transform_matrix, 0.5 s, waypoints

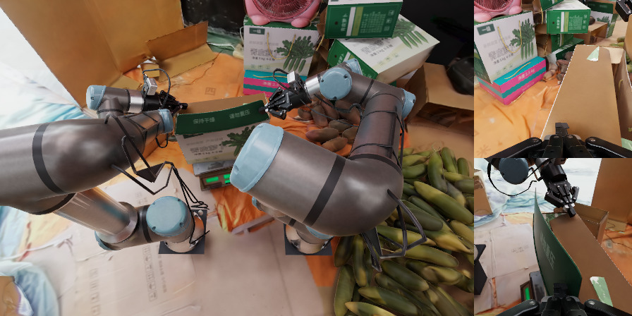R 369 -63 426, 2 81 -59, 100 -3 0, 0. L 431 234 379, 37 -72 -59, -89 -45 -1, 0. Camera -198 5 1128, 47 3 -88, 1 -100 -2
right matrix: 0.018 1.000 0.021 0.369 0.587 -0.027 0.809 -0.063 0.809 -0.002 -0.588 0.426; gripper: 0.000
left matrix: 0.255 -0.892 0.373 0.431 -0.528 -0.452 -0.719 0.234 0.810 -0.013 -0.587 0.379; gripper: 0.000

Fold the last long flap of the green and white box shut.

right matrix: 0.017 1.000 0.021 0.405 0.587 -0.027 0.809 -0.053 0.809 -0.001 -0.587 0.415
left matrix: 0.255 -0.892 0.373 0.431 -0.528 -0.452 -0.719 0.234 0.810 -0.014 -0.587 0.379
